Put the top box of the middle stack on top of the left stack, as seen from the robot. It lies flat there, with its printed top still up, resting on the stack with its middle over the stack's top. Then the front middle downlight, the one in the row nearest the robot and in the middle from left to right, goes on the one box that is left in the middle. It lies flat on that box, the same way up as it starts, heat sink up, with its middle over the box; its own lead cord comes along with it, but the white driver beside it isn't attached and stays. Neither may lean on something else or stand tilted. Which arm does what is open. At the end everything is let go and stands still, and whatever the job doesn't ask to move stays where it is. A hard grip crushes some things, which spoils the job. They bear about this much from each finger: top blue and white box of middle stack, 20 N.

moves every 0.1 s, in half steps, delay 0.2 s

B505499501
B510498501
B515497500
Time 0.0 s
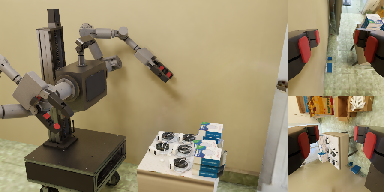C521 R400667600573564475441577524106e298653597 L543665788573562471465497406106e395588809 E500537

B518495500
B519494501
B519494501
B519494501
B519494501
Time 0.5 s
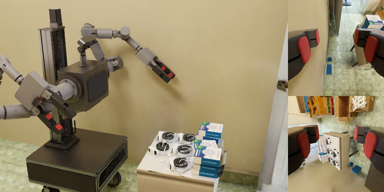C521 R404667598573564476441577524106e302653595 L546665786573562471465497406106e398588807 E500537

B520494500
B520494500
B520494501
B520494501
B519494501
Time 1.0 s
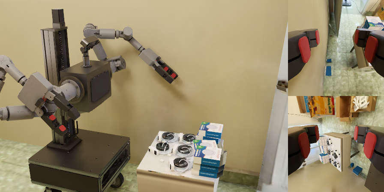C521 R409667594573564476441577524106e307653592 L551665783573562471466497406106e403588803 E500537

B519494500
B519493500
B519493501
B520493501
B520494500
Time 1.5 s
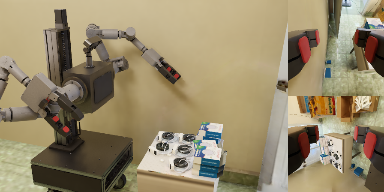C521 R414667591573564476441577524106e312653588 L556665779573562471466497406106e408588800 E500537

B520494500
B519494501
B519494501
B519494501
B519494500
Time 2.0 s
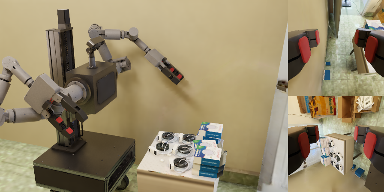C521 R419667588573564476441577524106e317653585 L561665776573562471466497406106e413588796 E500537

B520494501
B520494501
B520494501
B520494500
B519494501
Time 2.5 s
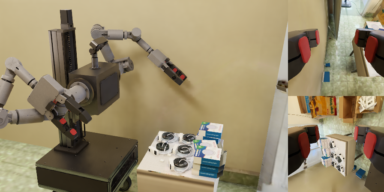C521 R425667584573564476441577524106e323653581 L566665773573562471466497406106e418588793 E500537

B519493501
B519493500
B519493501
B520494501
B520494501
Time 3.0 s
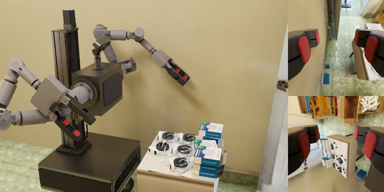C521 R430667581573564476441577524106e328653578 L571665770573562472466497406106e423588790 E500537

B520494501
B519494500
B519494500
B519494501
B519494501
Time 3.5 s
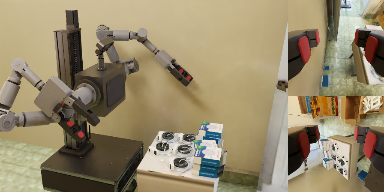C521 R435667577573564476441577524106e333653574 L576665766573562472466497406106e428588786 E500537

B520494500
B520494500
B520494501
B520494501
B519493501
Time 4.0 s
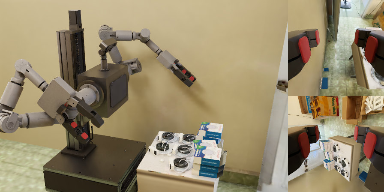C521 R440667574573564476441577524106e338653571 L581665763573562472466497406106e433588783 E500537

B519493501
B519493501
B519494500
B519494500
B520494501
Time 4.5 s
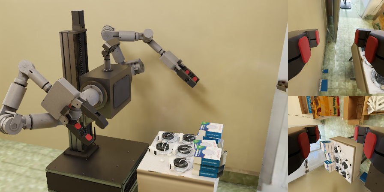C521 R445667571573564476440577524106e344653567 L586665760573562472466497406106e438588779 E500537

B520494501
B520494500
B520494501
B519494501
B519494500
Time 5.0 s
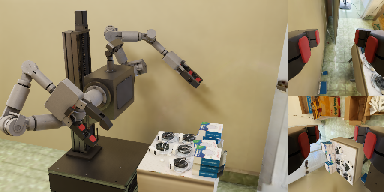C521 R451667567573564476440577524106e349653564 L591665757573562472466497406106e443588776 E500537

B519494501
B519494501
B519494500
B520493500
B520493500
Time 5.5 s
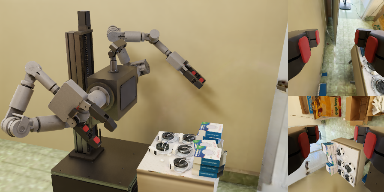C521 R456667564573564476440577523106e354653560 L596665753574562472466497406106e448588773 E500537

B520493501
B520494501
B519494501
B519494500
B519494500
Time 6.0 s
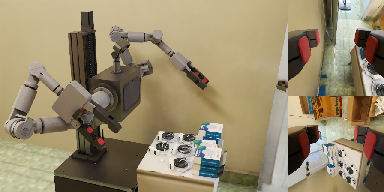C521 R461667561573564476440577523106e359653557 L602665750574562472467497406106e453588769 E500537

B514495501
B510496501
B505497500
hold
hold
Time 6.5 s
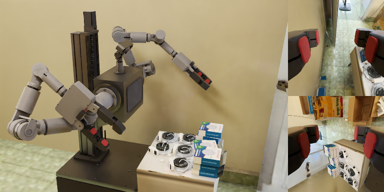C521 R465667558573564476440577523106e363653554 L606665747574562472467497406106e457588767 E500537

hold
R514486497502498499500
R525472494504498501500
R539458491507496502500
R549450488509494501500e513440489
R556440485509494501500e516430492
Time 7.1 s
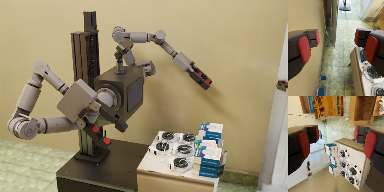C521 R469663557573564479440576524106e364648554 L606665747574562472467497406106e457588766 E500537

R563434485511494502500
R564432484511492502500
R564432483511492502500
R539462489505496502500
R511490496
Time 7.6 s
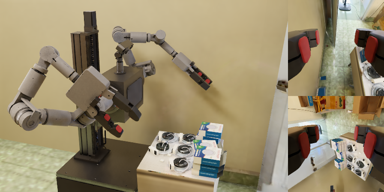C521 R484646553573567490437573528106e368631553 L606665747574562472467497406106e457588766 E500537

hold
hold
R505500503e500502500
R515496508e501492504
R532492514e504480507
R549490521502498499500e508468512
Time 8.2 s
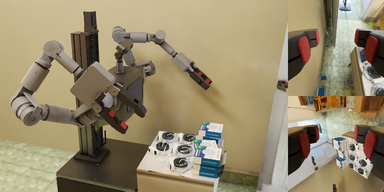C521 R489643552573568491437572528106e371623554 L606665748574562472467497406106e457588766 E500537

R565490529502496499500e513458514
R578492537502496499500e521448518
R591498545502494499500e528438520
R602504552502494499500e537432523
R610512558504494501500e548426524
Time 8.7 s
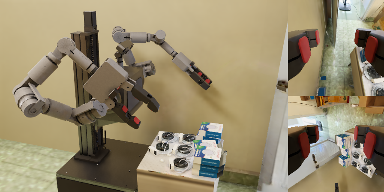C521 R504640560574567494437573526106e375613558 L606665747574562472467497406106e457588766 E500537

R615524567505492503500e561422524
R620534573507490502500e572422524
R620548580509490501500e580426524
R616560585510490503500e591432524
R609570592510490503500e601436523
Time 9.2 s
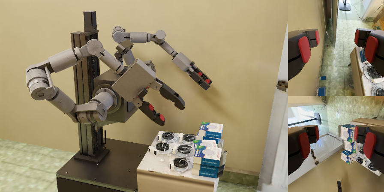C521 R534645576574567502434571525106e389594564 L606665747574562472467497406106e457588766 E500537

R602580594512490504500e607446523
R592588596514490504500e611456522
R581592595516492503500e613466521
R568594593516494503500e612476519
R554594591516494505500e610484520
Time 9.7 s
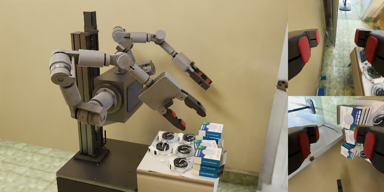C521 R561664601571568516430567526106e415580570 L606665747574562472467497406106e457588766 E500537

R542590587516494505500e606492519
R534584581516496503500e597500518
R524578572514496504500e587506515
R515568564512498504500e578510514
R510558554511500502500e564510514
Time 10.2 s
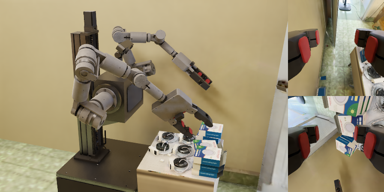C521 R573687623568567529427560531106e441577574 L606665747574562472467497406106e457588766 E500537

R504546543509498501500e551512508
R504532530507498502500e537510504
R502518518e520506504
R500506506e508502504
hold
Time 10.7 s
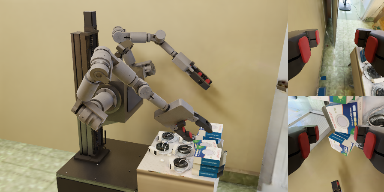C521 R575699634566566536425556535106e455579576 L606665747574562472467497406106e457588766 E500537

hold
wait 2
L503500495e504498499
L511500484499500503500e517492494
L522498465498500507500e535482490
L532500445497502509500e554476486
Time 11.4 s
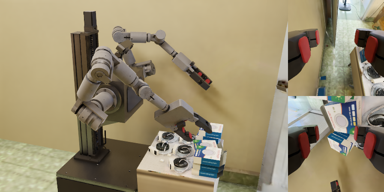C521 R575699635566566536425556535106e456579577 L606665747573562472467497406106e459588766 E500537

L541508421496504512500e569474481
L545516396492502515500e585474476
L544526373489504518500e596478472
L541538351484504522500e609484467
L534550332479504526500e619494466
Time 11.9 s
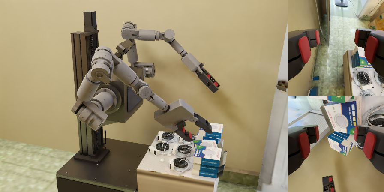C521 R575699635566566536425556535106e456579577 L616666727567567468466489407106e475582761 E500537

L523560317476504529500e623504465
L512566310473502532500e625516464
L503568309472498535500e626528466
L494566314469496538500e622540467
L489562329469494538500e614550470
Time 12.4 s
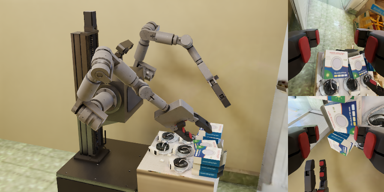C521 R575699635566566536425556535106e456579577 L624678681548573451470461413106e505583752 E500537

L487556344469490540500e605558473
L487548363469490538500e593562475
L491540387472488535500e580562479
L496532408477488533500e566558484
L500524430482490527500e552550486
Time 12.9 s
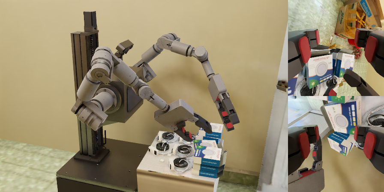C521 R575699635566566536425556535106e456579577 L621691639528569433494432427106e532595745 E500537

L501520453486492520500e535538492
L502512476491494511500e520520495
L501504491e508508499
hold
hold
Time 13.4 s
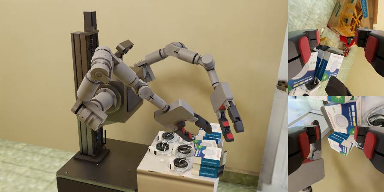C521 R575699635566566536425556535106e456579577 L621696626520564426513424437106e543605742 E500537

hold
hold
R502512499 L497512499
R502522499 L495522498502502499500
R502526499 L494526496
R502526499 L494528496
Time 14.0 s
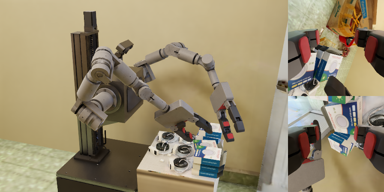C521 R576700634566566536425556536106e457579577 L621697625521564426513423437106e543606742 E500537

R504526499 L492528496500502500500
R502528499 L492528496
R504526499e521506518 L490526497500504500500
R504524499e522506520 L491524499
R505522502 L487524498500506500500
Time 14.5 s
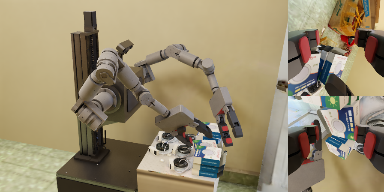C521 R576707634566566536425556536106e463581578 L619704624520565426511424436106e545608742 E500537

R506522500 L485522499500508500500
R506518500 L483518499500506500500
R506514500 L480514498500506500500
R507506502 L478508499
R508502499 L481502500500504500500
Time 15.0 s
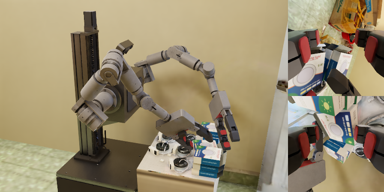C521 R577713634566566536425556535106e467583581 L616709624516564425508424436106e547610742 E500537

R508500499 L481502500e506496511
R508500499 L481502500499504503500e506496511
R510500499 L485500499
R510500499 L487502500
R508500499 L492500501
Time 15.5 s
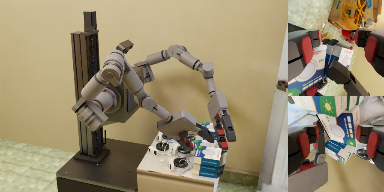C521 R579714634566566535425556536106e469584581 L612709624514564424505423436106e548608744 E500537

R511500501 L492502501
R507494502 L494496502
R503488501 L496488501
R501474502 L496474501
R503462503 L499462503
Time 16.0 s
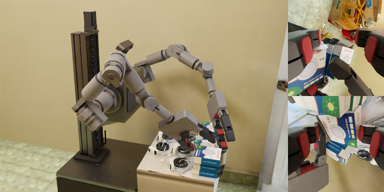C521 R581714634565567536424556535106e469584581 L611708624514564424504423436106e547607744 E500537

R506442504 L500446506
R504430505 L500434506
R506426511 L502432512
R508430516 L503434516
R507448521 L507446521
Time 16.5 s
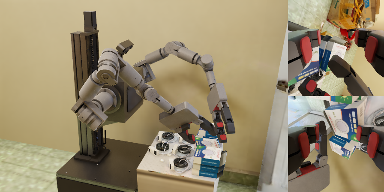C521 R582701635566566536425555536106e462581578 L610696625512564424506423436106e544603746 E500537

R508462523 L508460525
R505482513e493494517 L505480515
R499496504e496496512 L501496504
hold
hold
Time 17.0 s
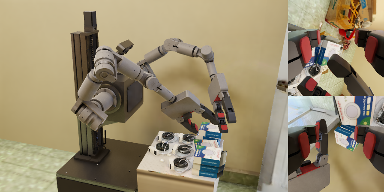C521 R584690640566566536425556535106e457579579 L611685629513564424506423437106e541599749 E500537

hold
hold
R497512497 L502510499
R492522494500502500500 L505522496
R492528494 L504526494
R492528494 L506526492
